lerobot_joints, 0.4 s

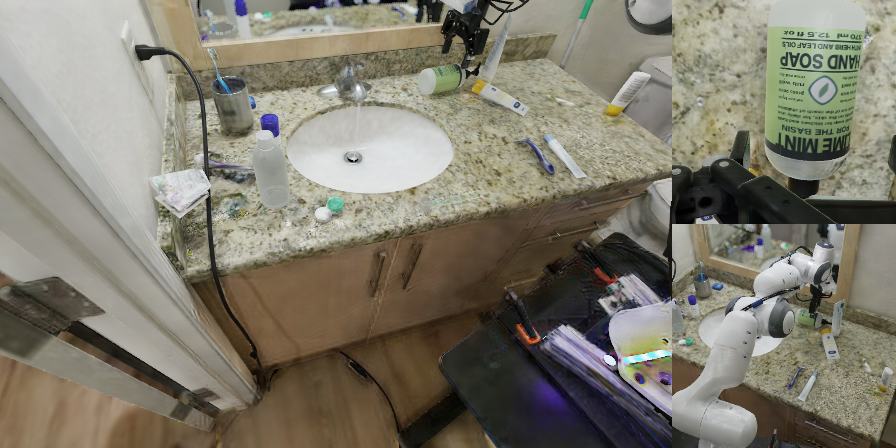R joints -9 53 -12 -58 13 109 77, 749 -194 79, -1 6 -100, 99 -16 -2, 88. Camera 144 570 509, 51 -34 -79, -52 -86 3
{"j1.pos": -8.9, "j2.pos": 53.4, "j3.pos": -11.7, "j4.pos": -57.6, "j5.pos": 12.9, "j6.pos": 109.3, "j7.pos": 77.2, "grip.pos": 100}

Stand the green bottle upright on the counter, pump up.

{"j1.pos": -8.6, "j2.pos": 54.3, "j3.pos": -11.0, "j4.pos": -61.1, "j5.pos": 14.3, "j6.pos": 115.1, "j7.pos": 77.7, "grip.pos": 100}
